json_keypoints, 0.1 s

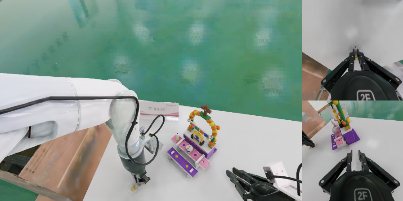R 484 -95 53, 54 62 -57, 59 -76 -27, 23. L 378 216 30, -11 2 -99, -46 -88 3, 10. Camera 226 41 719, 59 27 -76, 29 -95 -12
{"right": {"points": [418.8, -170.0, 120.8, 470.8, -79.0, 58.4, 496.4, -111.8, 46.9]}, "left": {"points": [390.9, 213.7, 149.7, 371.2, 202.7, 30.9, 385.0, 229.1, 29.9]}}

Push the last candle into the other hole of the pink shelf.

{"right": {"points": [418.7, -170.1, 120.6, 470.4, -78.7, 58.4, 496.5, -112.1, 46.7]}, "left": {"points": [398.3, 219.7, 172.8, 386.0, 191.2, 56.4, 397.2, 207.4, 53.0]}}
